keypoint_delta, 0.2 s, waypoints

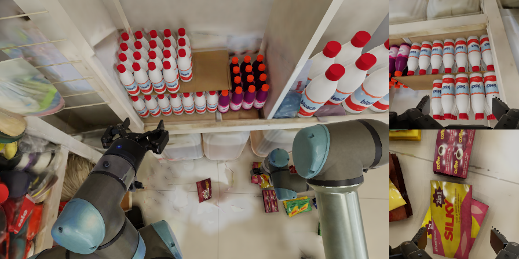R 275 1173 215, 0 100 0, -98 0 -20, 87. L -167 523 233, 11 54 84, -99 1 13, 88. Camera 1253, -6 93 37, 100 7 0

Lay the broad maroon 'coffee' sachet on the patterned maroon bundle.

R470500500504500501496500499 L500500500496500501505500499
